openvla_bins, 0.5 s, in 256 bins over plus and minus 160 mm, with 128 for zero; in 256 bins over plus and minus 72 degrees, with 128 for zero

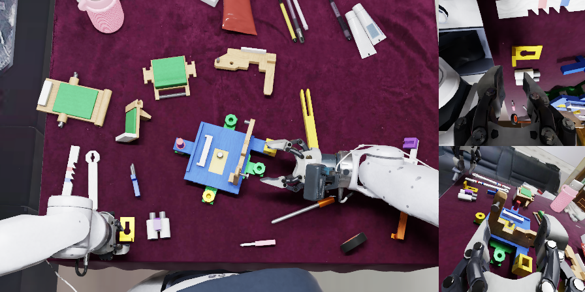R 94 34 1214, -100 -8 1, 8 -99 -14, 69. L -215 195 1247, 18 23 96, 0 -97 23, 26. Camera 1326, 0 -24 -97

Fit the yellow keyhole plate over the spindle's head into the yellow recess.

128 128 128 128 128 128 142 132 132 142 129 126 128 52
